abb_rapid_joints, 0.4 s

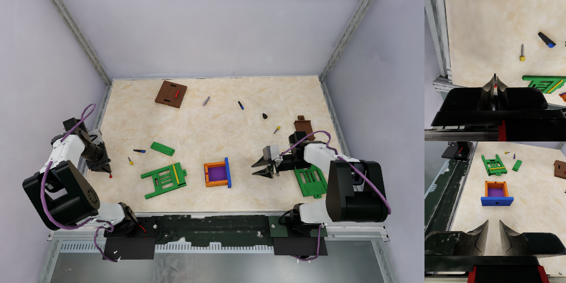R joints -1 82 35 -45 -71 -99, 195 -158 85, 0 95 -31, 100 3 7, 26. L joints 28 83 53 -49 1 6, 214 422 66, 17 6 -98, 39 -92 1, 4. Camera -108 -19 862, 48 3 -88, 0 -100 -3
T_ROB_R: MoveAbsJ [-1.0,82.2,34.8,-45.4,-71.5,-98.8], vmax, fine, tool0;
T_ROB_R: g_MoveTo 25.7;
T_ROB_L: MoveAbsJ [28.5,83.5,53.5,-48.9,1.3,5.8], vmax, fine, tool0;
T_ROB_L: g_MoveTo 4.2;

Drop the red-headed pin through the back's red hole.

T_ROB_R: MoveAbsJ [11.9,61.9,29.2,-23.9,-60.5,-71.0], vmax, fine, tool0;
T_ROB_L: MoveAbsJ [17.1,82.3,58.2,-59.3,4.6,-7.5], vmax, fine, tool0;
T_ROB_L: g_MoveTo 0.0;
